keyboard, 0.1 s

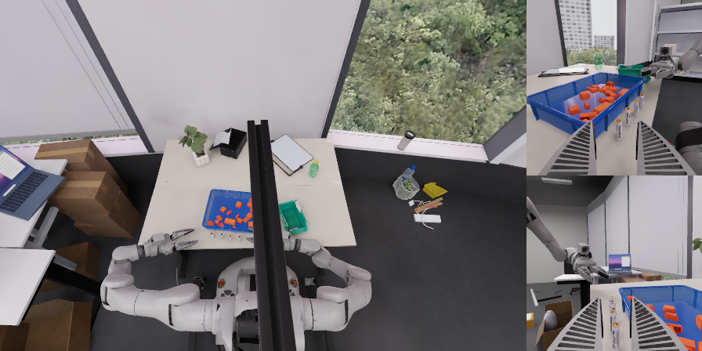R -47 1274 508, -98 -4 18, 18 1 98, 40. L -343 1281 501, 87 27 41, 42 0 -91, 59. Camera 1378, 2 82 57, 100 -2 0

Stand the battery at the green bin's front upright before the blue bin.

R> d2 w10 k2 q3 l2
